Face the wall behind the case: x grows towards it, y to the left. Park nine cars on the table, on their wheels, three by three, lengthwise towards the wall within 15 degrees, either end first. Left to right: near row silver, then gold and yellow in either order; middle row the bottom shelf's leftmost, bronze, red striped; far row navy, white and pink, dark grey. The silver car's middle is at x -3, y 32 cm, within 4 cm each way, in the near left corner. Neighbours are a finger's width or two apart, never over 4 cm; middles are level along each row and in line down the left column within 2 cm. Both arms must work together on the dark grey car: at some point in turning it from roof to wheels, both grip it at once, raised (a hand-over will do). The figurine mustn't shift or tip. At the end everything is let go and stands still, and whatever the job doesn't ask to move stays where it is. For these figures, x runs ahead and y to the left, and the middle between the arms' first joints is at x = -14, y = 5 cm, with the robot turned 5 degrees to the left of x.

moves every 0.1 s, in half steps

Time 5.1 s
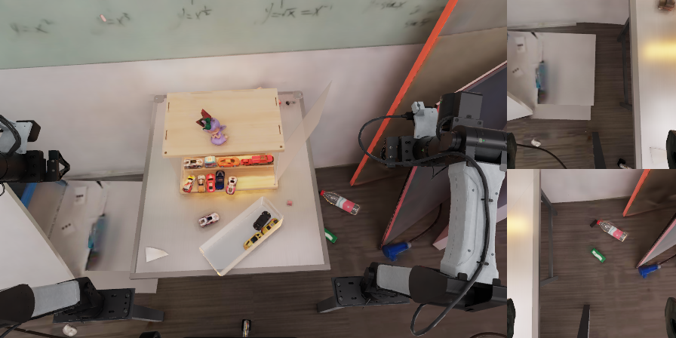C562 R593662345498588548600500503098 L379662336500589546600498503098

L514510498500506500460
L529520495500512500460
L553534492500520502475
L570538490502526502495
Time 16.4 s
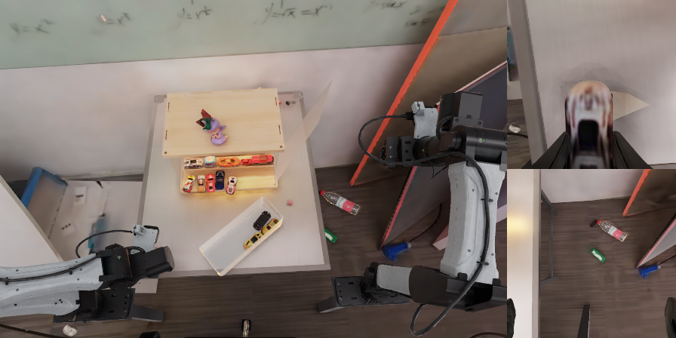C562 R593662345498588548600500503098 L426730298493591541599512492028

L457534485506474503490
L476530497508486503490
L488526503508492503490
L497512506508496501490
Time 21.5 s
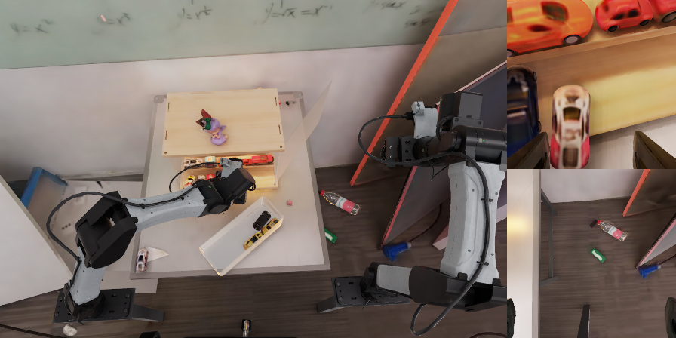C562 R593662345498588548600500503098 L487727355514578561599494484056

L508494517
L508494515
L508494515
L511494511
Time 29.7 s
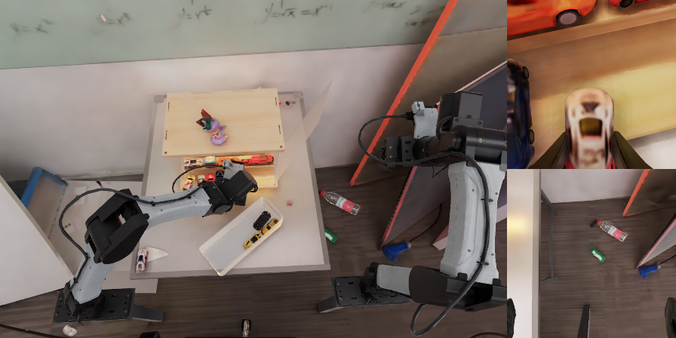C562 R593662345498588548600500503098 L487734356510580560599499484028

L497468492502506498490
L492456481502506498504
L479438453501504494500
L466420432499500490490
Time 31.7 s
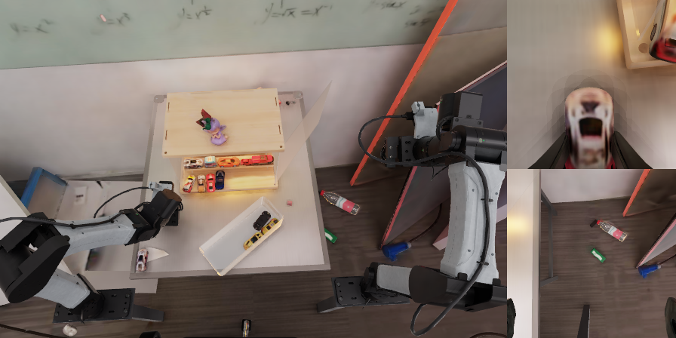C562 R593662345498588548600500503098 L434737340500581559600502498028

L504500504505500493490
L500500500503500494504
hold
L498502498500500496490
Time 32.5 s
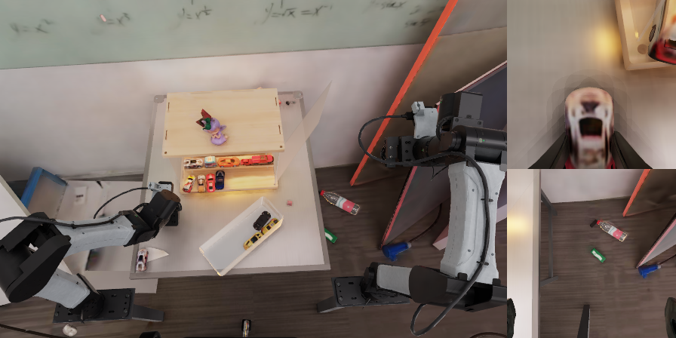C562 R593662345498588548600500503098 L434737340502580560600499498028

L502496502502500498490
L502494502
L500494502
L500498500500500500504
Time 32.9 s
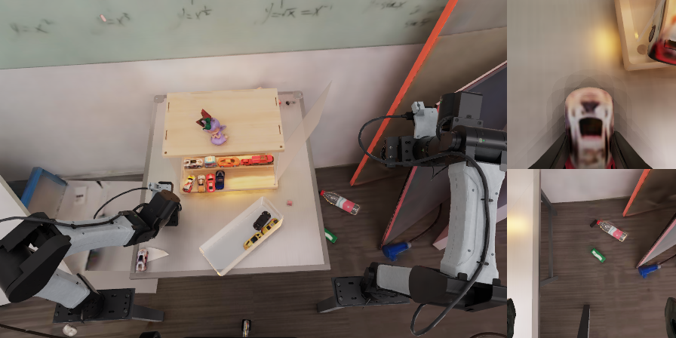C562 R593662345498588548600500503098 L434737340503580560600498498028

L500502500
L500502500500500500514
L500502500500500500514
L500502500500500500509
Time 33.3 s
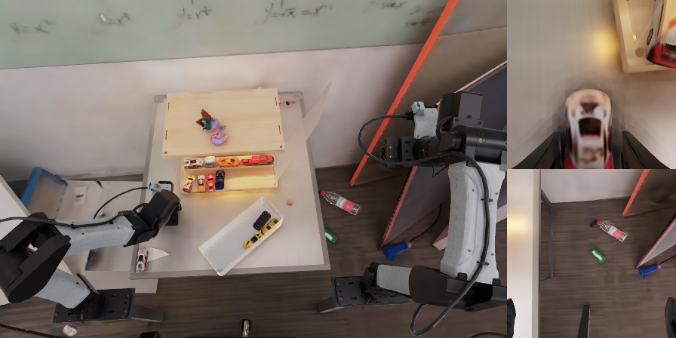C562 R593662345498588548600500503098 L435737340503579561600498498040

hold
L500494500500500498500
L502486502502500496500
L505470505507500493500
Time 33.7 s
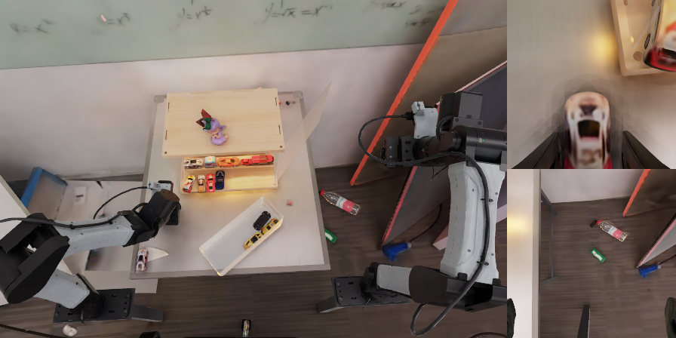C562 R593662345498588548600500503098 L435736341504579562600497498040

L507456507511500491500
L515444508516500488500
L521436509518500486500
L554446502519500494500
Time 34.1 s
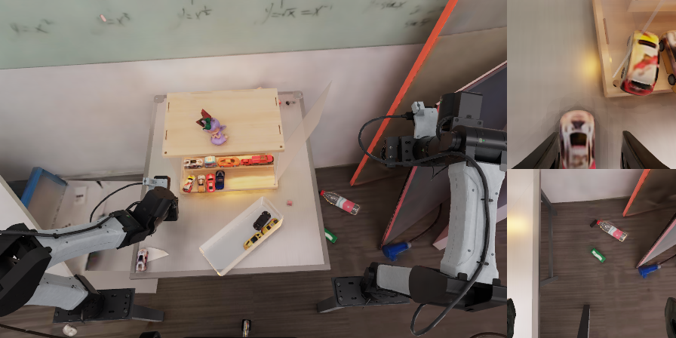C562 R593662345498588548600500503098 L437727343509573568599490497040

L584456502522498501500
L613472517515496508529
L614488539509492511529
L598502556498488514516
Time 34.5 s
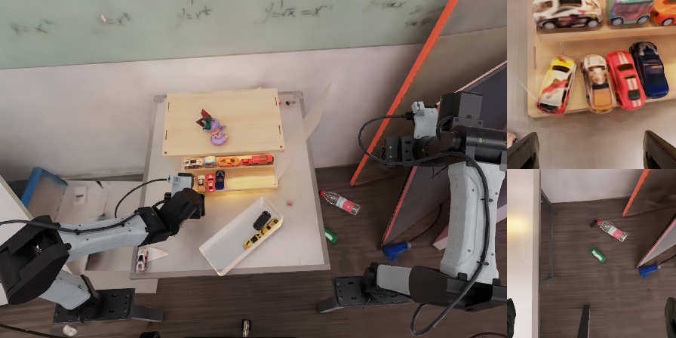C562 R593662345498588548600500503098 L455722344513568573599490492069

L586510558494488515500
L580516556492490517500
L575522551492492517500
L562530539492494515500
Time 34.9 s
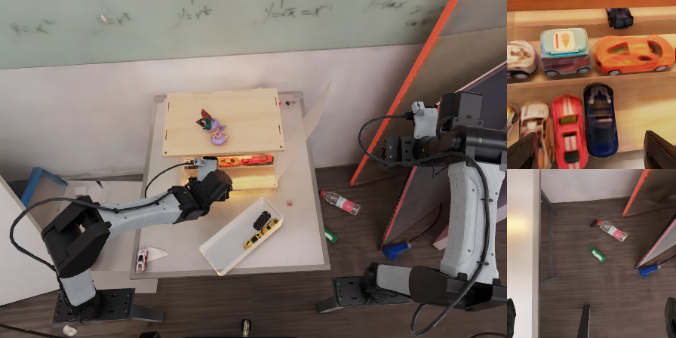C562 R593662345498588548600500503098 L473721358507569572600493496070

L549532530492494515500
L534534520492494513500
L526532515493496511500
L511528505495496509500
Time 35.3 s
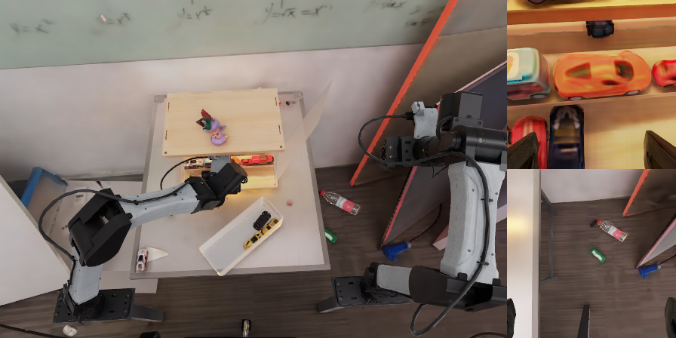C562 R593662345498588548600500503098 L479723363505571571600495498070

L504524498495498507500
L499522494497498508500
L499520494497498506500
L501520494497498506500
L501520494497498506500
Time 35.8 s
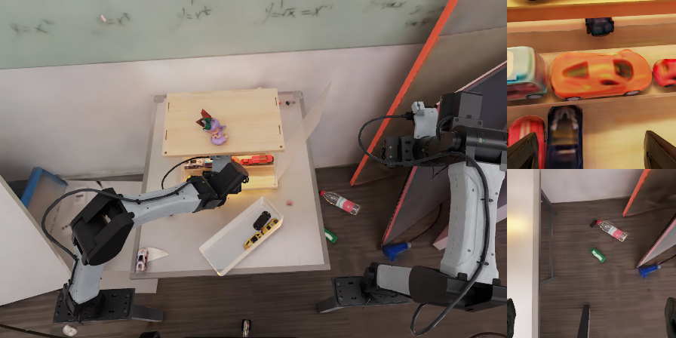C562 R593662345498588548600500503098 L479724363504571570600496498070

L500518496497498506500
L500512496
hold
L500496502
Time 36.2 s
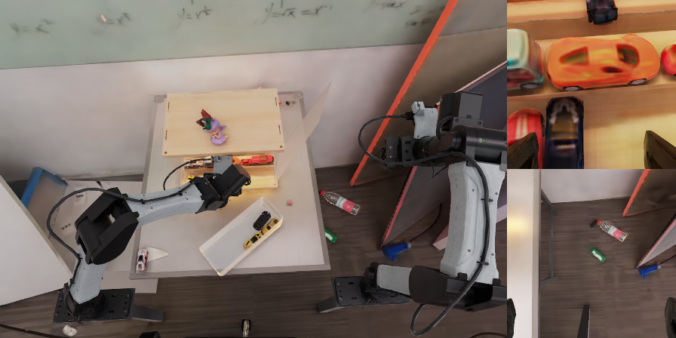C562 R593662345498588548600500503098 L479727362502572569600498499070

L500494502
hold
hold
hold
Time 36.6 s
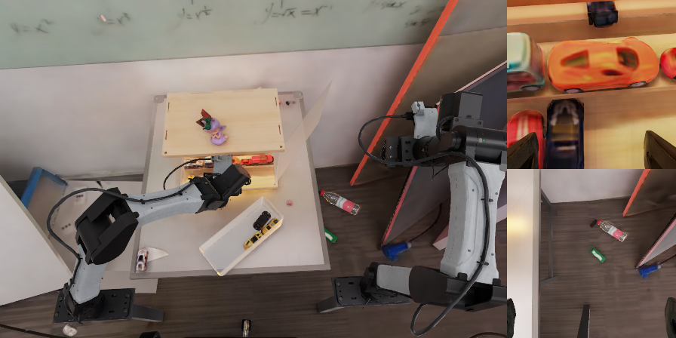C562 R593662345498588548600500503098 L479726362502572569600498499070

L500500500500500500473
L500500500500500500473
L498512500498500502486
L498522498497500506500
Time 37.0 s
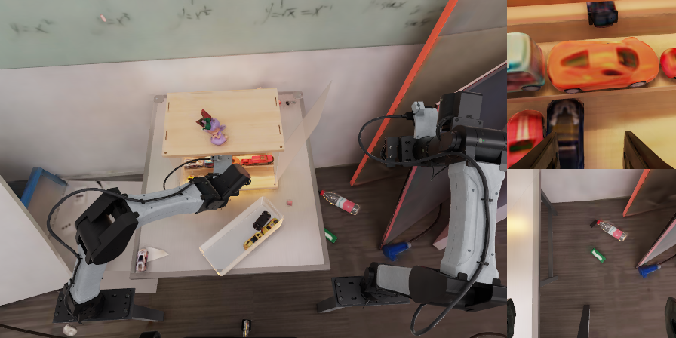C562 R593662345498588548600500503098 L479727362502572569600499499043

L495538495495500507500
L493550495493500509500
L491554493493500511500
L491554491491500511500
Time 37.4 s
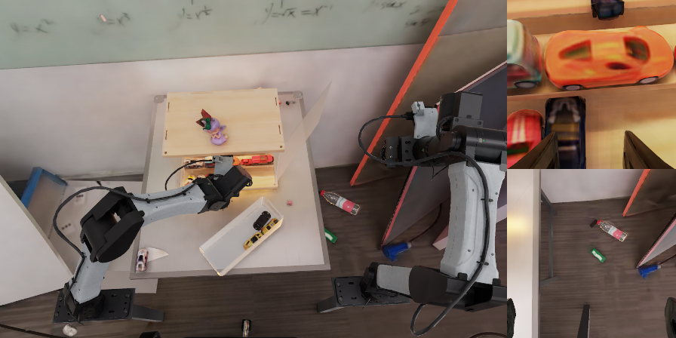C562 R593662345498588548600500503098 L479730363499572570600502500043

L491554489489502509500
L492554483487504507500
L490554479485504506500
L490554479485504506500
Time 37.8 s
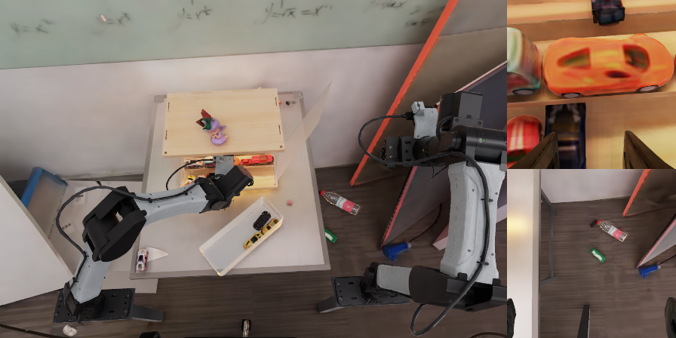C562 R593662345498588548600500503098 L479730364498571571600502501043

L490554479485504506464
L490554479485504506464
L490552479485504506483
L489552477483504508500
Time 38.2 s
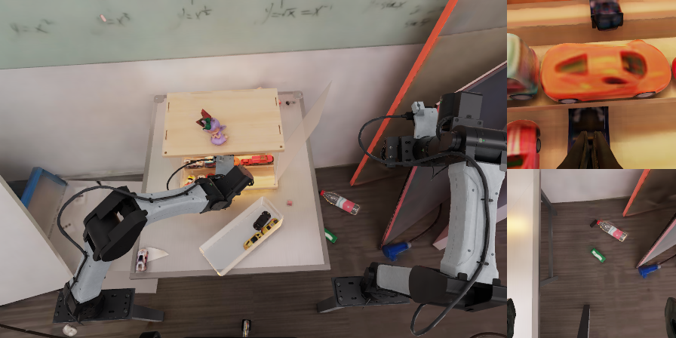C562 R593662345498588548600500503098 L480729365498569572600501502006

L487550474483504508500
L487550474483504508500
L489540477485506506500
L491528477485506504500
L492512479488506503500
L494496479490506499500
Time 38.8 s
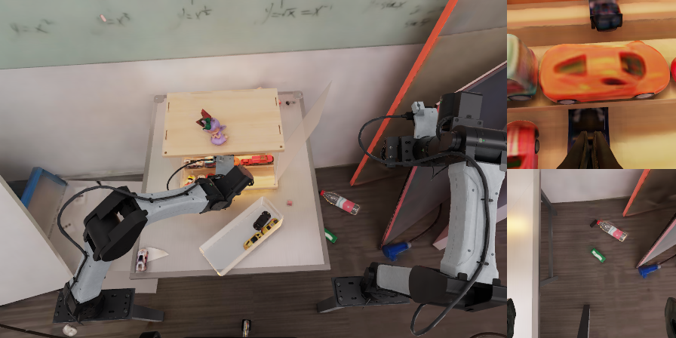C562 R593662345498588548600500503098 L480729365498569572600501502006

L496482481492506497500
L498470482495506495500
L498472486495504495500
L497472488496504496500
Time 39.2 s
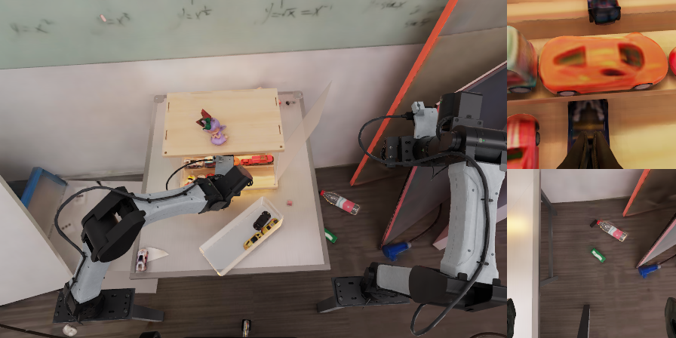C562 R593662345498588548600500503098 L480729364500571570600500500006

L497474490
L497474492
L497474492
L497474492
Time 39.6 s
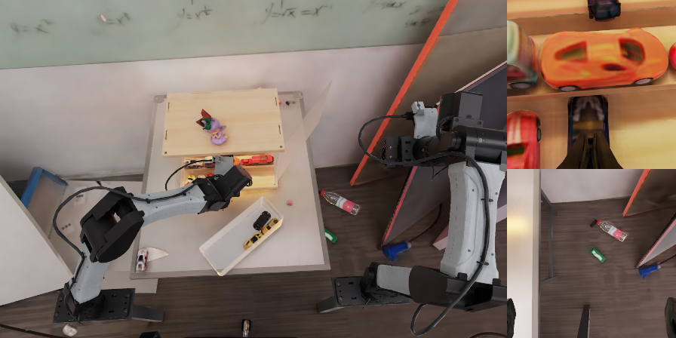C562 R593662345498588548600500503098 L479729362501572569600500499006

L498474496
L502476502
L505476507504500496500
L505476509506498497500
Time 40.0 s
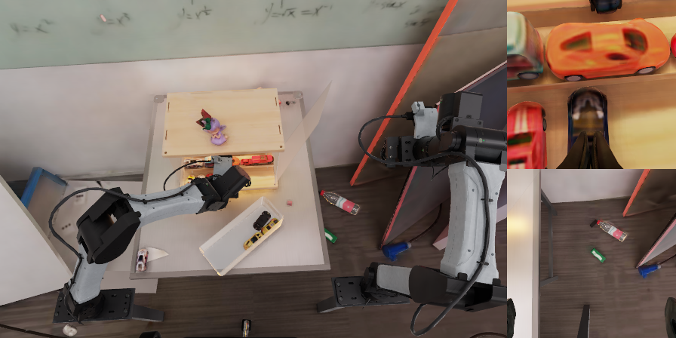C562 R593662345498588548600500503098 L479729361501574568600500498006

L505480509506498497500
L505484509506498497500
L505486509
L505488509
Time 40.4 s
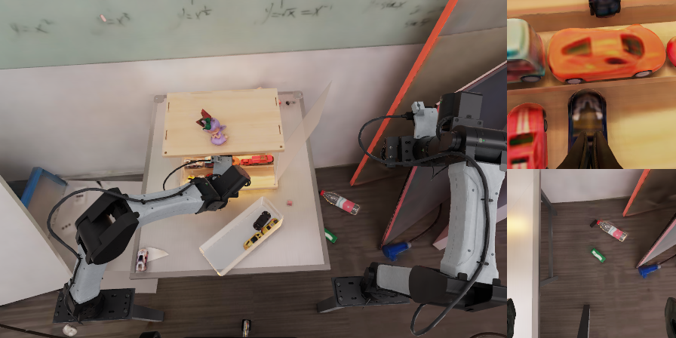C562 R593662345498588548600500503098 L479728361501573568600499498006

L505490509
L505490509
L505492507
L504494504
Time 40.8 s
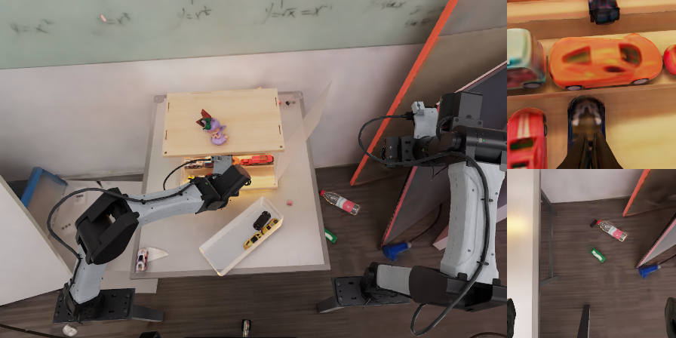C562 R593662345498588548600500503098 L479727362501572569600499499006

hold
hold
hold
hold
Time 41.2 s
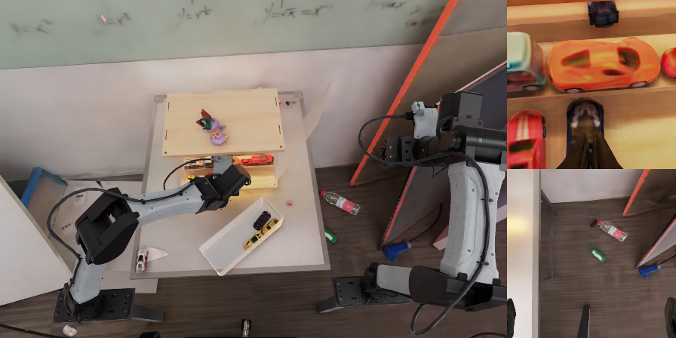C562 R593662345498588548600500503098 L479727362502572570600499499006

L500500500498500500540
L500500500498500500540
L498512498498500502520
L496524496495500505500
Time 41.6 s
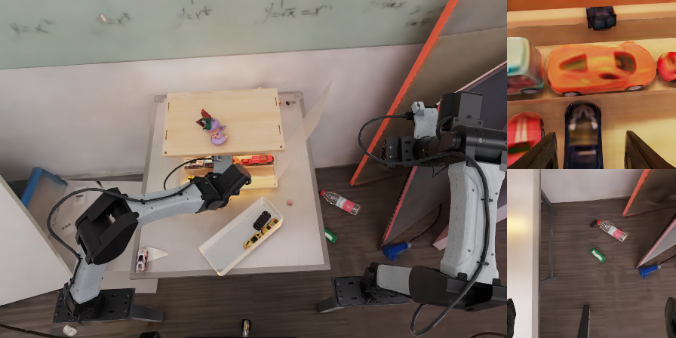C562 R593662345498588548600500503098 L480726363502571570600498499045

L493536493493500507500
L491548493493500509500
L491556493491500511500
L489562491490500513500
L489562491490500513500
L489558491490500513500
L489552491491500511500
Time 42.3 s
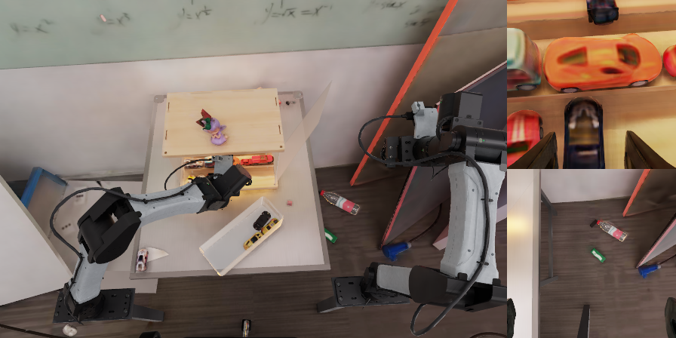C562 R593662345498588548600500503098 L480728362501572569600499499045

L491548493493500509500
L491548493493500509500
L491548491493500509500
L491542493493500509500
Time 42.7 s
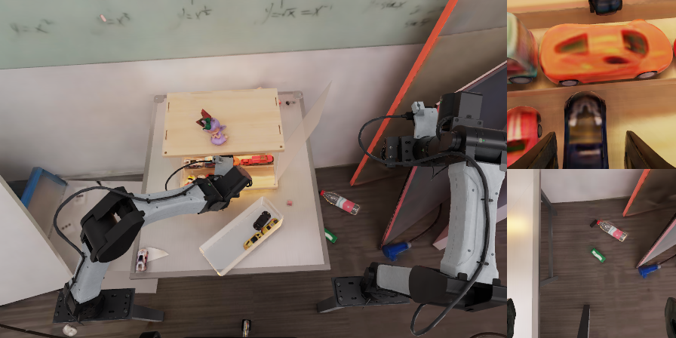C562 R593662345498588548600500503098 L479730362500573569600501499045

L493526495495500505500
L496510496
hold
hold
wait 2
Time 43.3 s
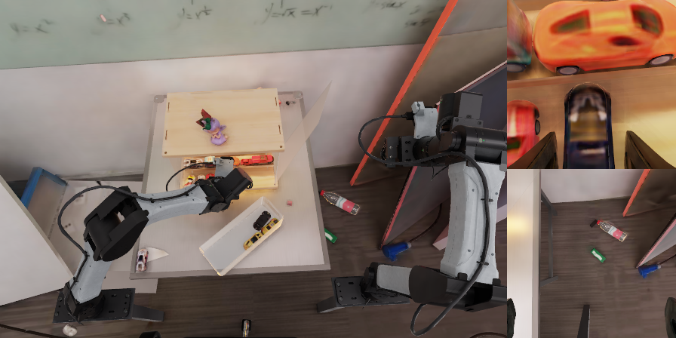C562 R593662345498588548600500503098 L479734362498574567600503499045

L498500498500500502476
L498500498500500500476
L498500500500500500487
L498500500500500500493
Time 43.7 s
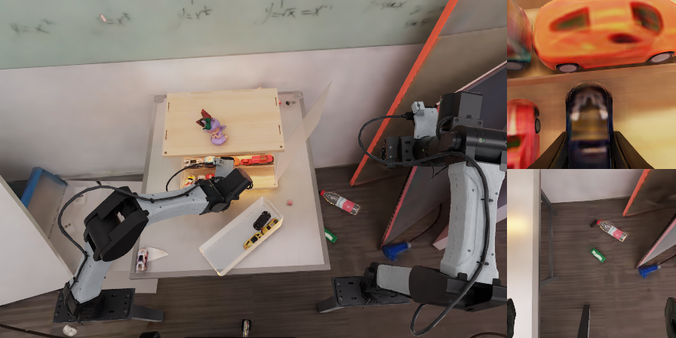C562 R593662345498588548600500503098 L479734361498574567600503499029

L498500500500500500493
L498500500500500500493
L500492496
L503484490
L503472476498500498490
L502460464496500496490
L484442444493500493490
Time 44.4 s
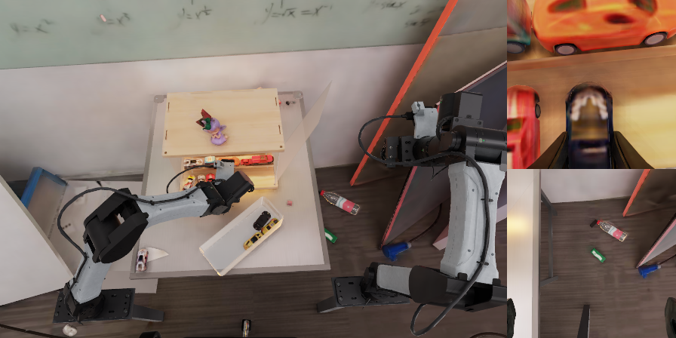C562 R593662345498588548600500503098 L479733358497575566600504499029

L472426430493502491490
L446424425497502492490
L430432427503504492490
L399452438507502495490
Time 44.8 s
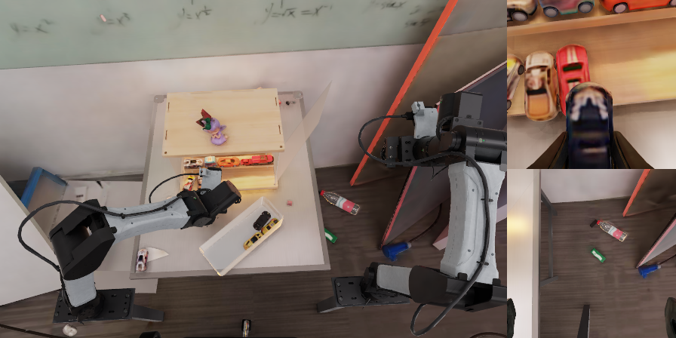C562 R593662345498588548600500503098 L468725345498577564600504498029

L379462454513500495490
L366472476513500493490
L359476498515502490490
L359490518512504487490
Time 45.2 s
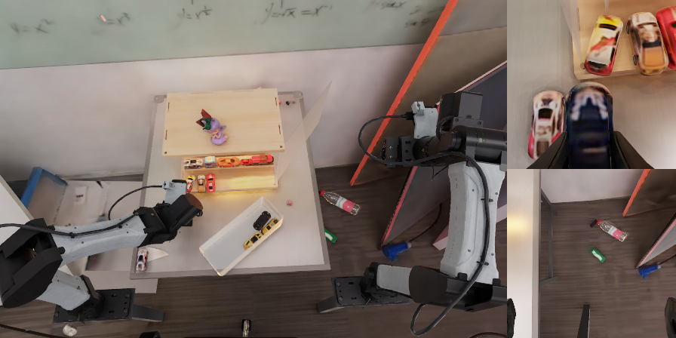C562 R593662345498588548600500503098 L442725337496576565600506500029

L369504521508510485490
L406514527507510489490
L440518533507512493490
L486522535509512495490
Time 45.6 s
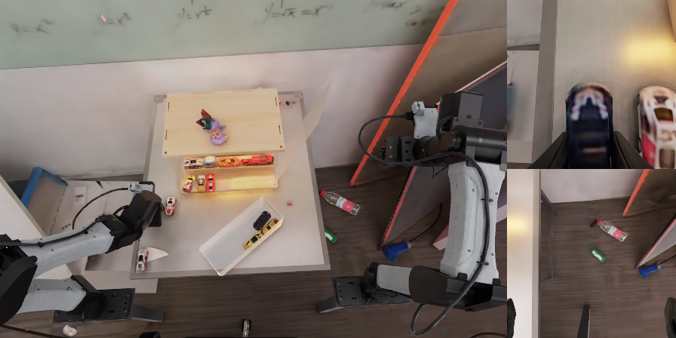C562 R593662345498588548600500503098 L421730338494577564600505504029

L506524531509512495490
L515526524509510495490
L514520520509508493490
L514504520511506493490
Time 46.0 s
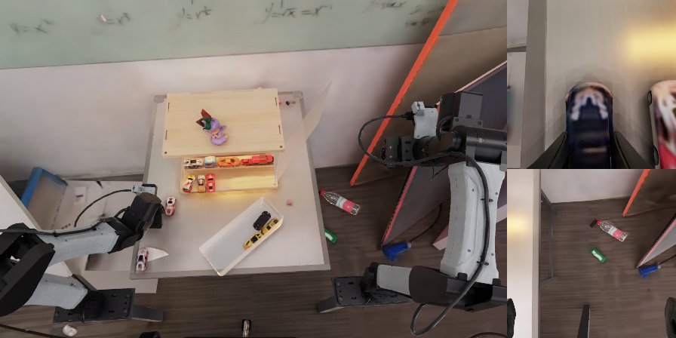C562 R593662345498588548600500503098 L421737340496576564600506500029

L514494520509504491490
L512490516507504493490
L511492513505504495490
L509492511505504495490
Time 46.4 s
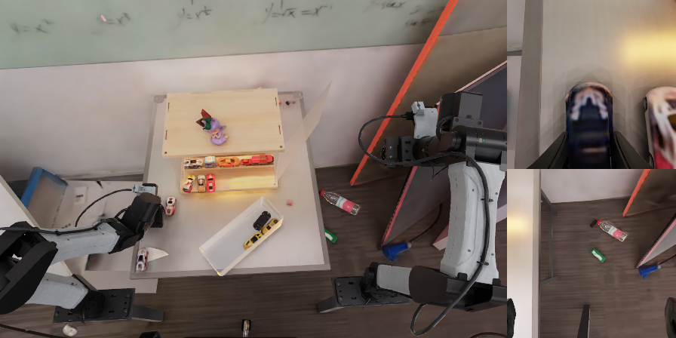C562 R593662345498588548600500503098 L421737340497575566600505499029

L509492511505502495490
L507494511504502496490
L505496507
L502498504
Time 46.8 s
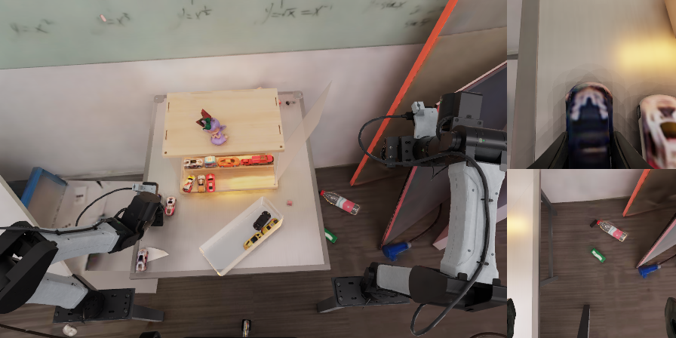C562 R593662345498588548600500503098 L422736342499574567600503498029

hold
hold
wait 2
L500504498
L500506498
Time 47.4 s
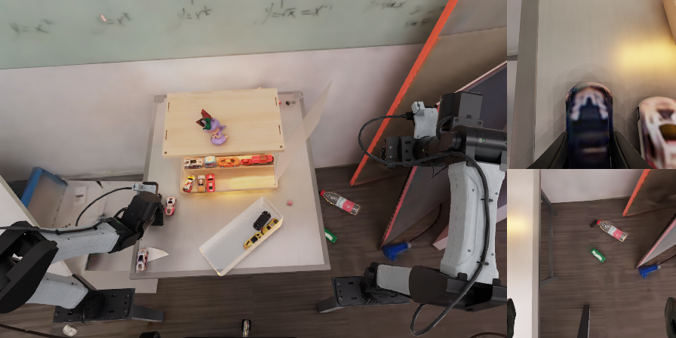C562 R593662345498588548600500503098 L422736342499574567600503498029

L500506498500500500514
L500504498500500500513
L500502498500500500509
L500502498
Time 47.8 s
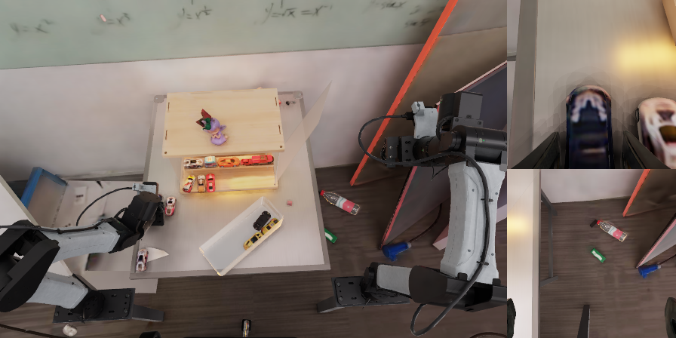C562 R593662345498588548600500503098 L423736342500574568600502498041

L500492500502500498500
L502484502504500496500
L505466507509500493500
L509450511513500489500
L525428513520498484500
L537418512522498482500
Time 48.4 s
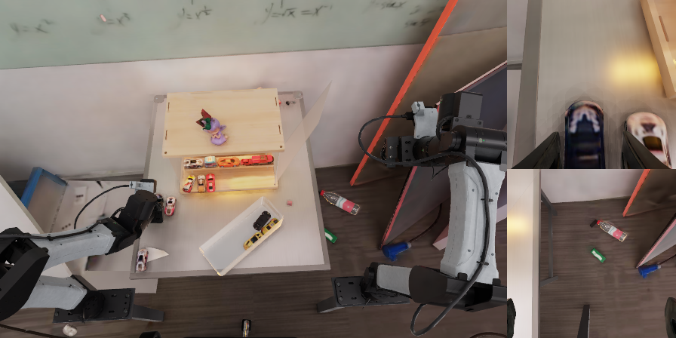C562 R593662345498588548600500503098 L424730344503569572600498498041

L574432507518492488525
L608444505513486493525
L624464508506480499513
L609486511499476506500
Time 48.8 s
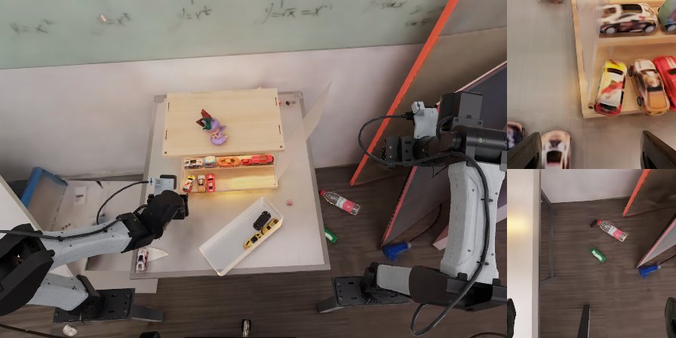C562 R593662345498588548600500503098 L445722345507564576600493496065

L588502518495472509500
L584506526493474511500
L578508539489476511500
L573508547483478510500
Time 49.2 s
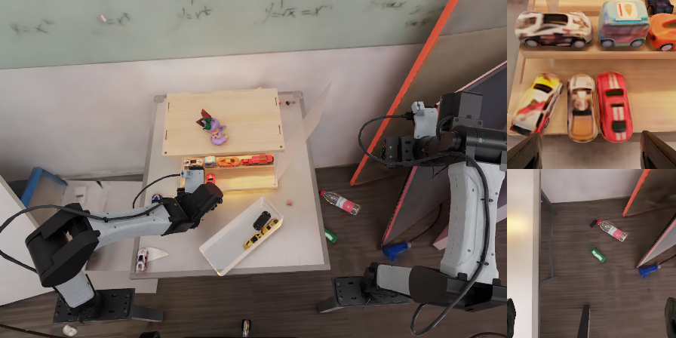C562 R593662345498588548600500503098 L461723350500567575600494505065

L555510545481482508500
L540514537481484506500
L520522520483490504500
L510526515483492504500
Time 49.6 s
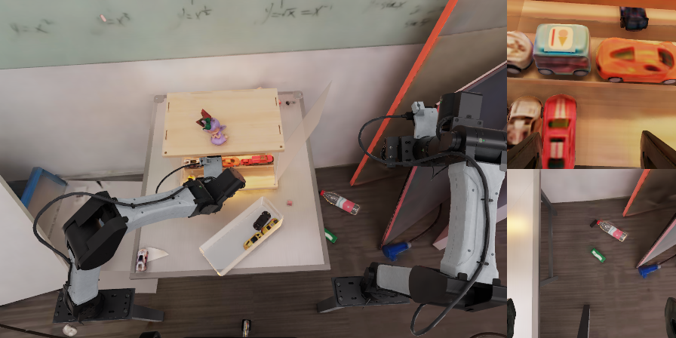C562 R593662345498588548600500503098 L473723359496571571599494511065

L497520506487494505500
L494512501492494503500
L492504497494496503500
L494502497496496504500
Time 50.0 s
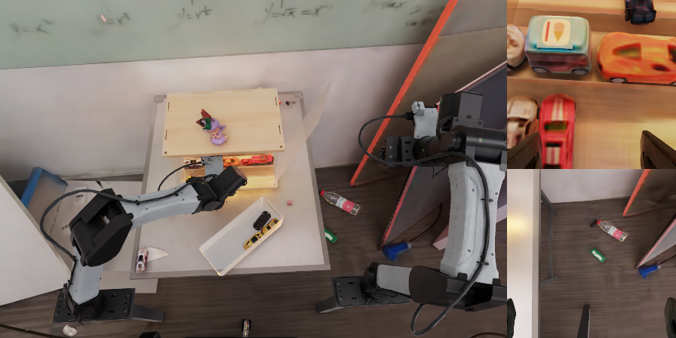C562 R593662345498588548600500503098 L473726360495573568599495513065

L494500497
L496500500
L494502497
L494504497
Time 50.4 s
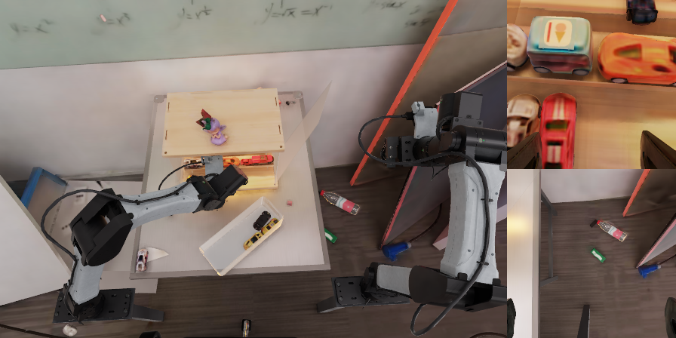C562 R593662345498588548600500503098 L473726360493574567599496514065

L496504500
hold
hold
hold
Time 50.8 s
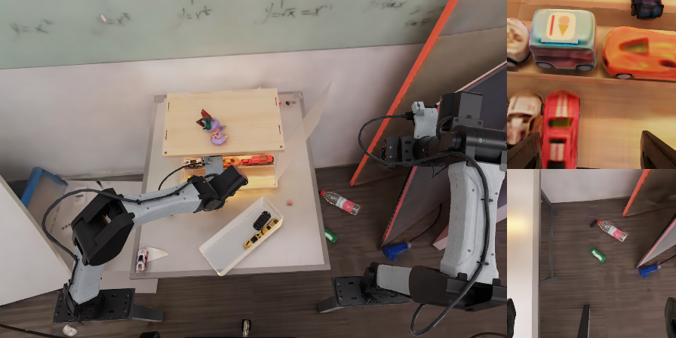C562 R593662345498588548600500503098 L473726359492575566599497514065

L500496502
L500496502
L500496502
hold
L500496502
hold
L500496502
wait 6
L502498500502500498485
L500498500500500498485
L498510498498500502492
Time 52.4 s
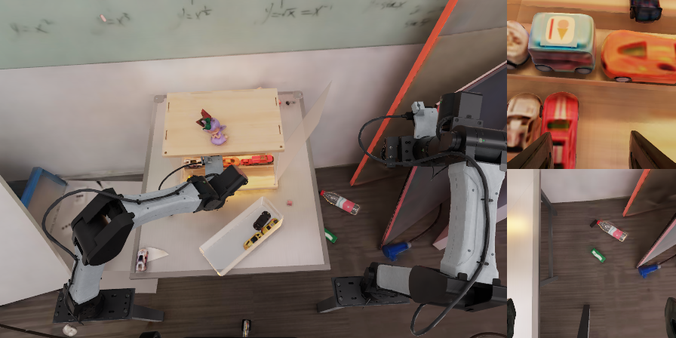C562 R593662345498588548600500503098 L473726360493574567599497515051

L495522495495500505500
L493538493495500507500
L491554493493500511500
L489566491490500513500
L487568488488502515500
